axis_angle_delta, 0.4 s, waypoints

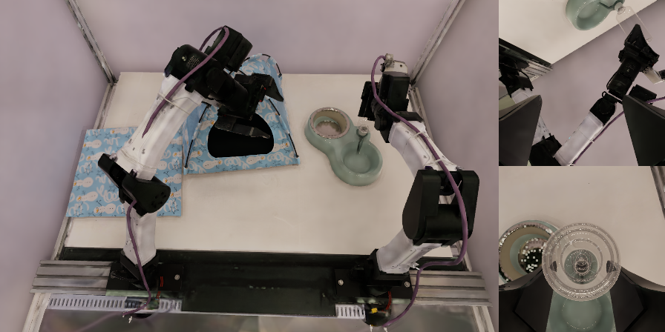R 468 -333 183, 83 -15 -54, -18 -98 0, 54. L 309 -16 333, 23 -48 -84, 85 -32 42, 88. Camera -181 8 945, 50 3 -87, 3 -100 -1

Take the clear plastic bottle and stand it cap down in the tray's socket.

right position: 0.1 0.3 -2.6; rotation: 0.03 -1.00 -0.02 0.9; gripper: 4.2
left rotation: 0.34 -0.72 0.61 0.1; gripper: 8.9
